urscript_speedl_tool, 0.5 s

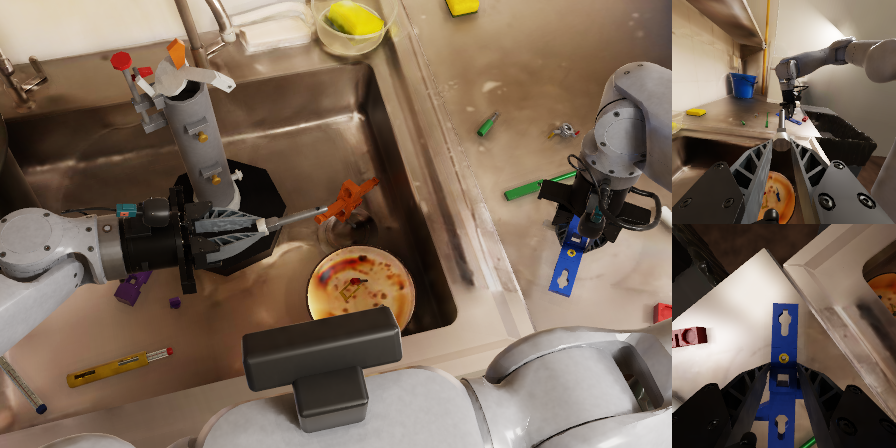R 338 902 409, -3 97 -23, -92 6 38, 30. L -98 770 366, 97 13 22, 24 -15 -96, 20. Camera 1115, 0 90 44, 100 0 0

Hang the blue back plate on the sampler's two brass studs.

speedl(in_tool([0.031, 0.045, -0.017, -0.19, 0.06, -0.08]), a=5) # right
rq_move(255) # right
speedl(in_tool([-0.002, -0.006, -0.011, 0.02, 0.03, 0.26]), a=5) # left
rq_move(255) # left
